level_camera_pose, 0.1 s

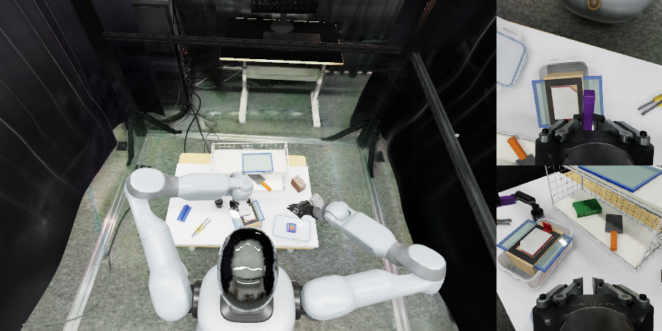R 217 1247 611, -53 72 45, 65 0 76, 15. L -23 1213 578, -3 99 15, -97 1 -24, 16. Camera 1406, 1 82 57, 100 -1 0
R554812403447572545565500576015 L494803395497599515403501476016

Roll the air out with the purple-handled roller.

R554812403447572545565500576014 L501806396498599511404501471000
